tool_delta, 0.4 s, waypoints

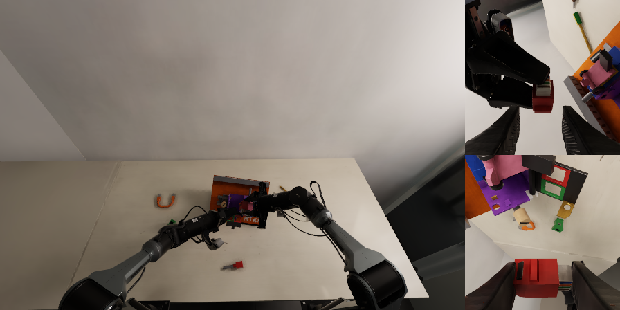R 71 695 367, -71 67 21, -9 21 -97, 45. L 12 685 339, 86 20 47, -34 91 23, 36. Camera 926, 2 74 67, 100 -2 0

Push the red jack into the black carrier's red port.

R500500500500500500455 L499502546500501500500
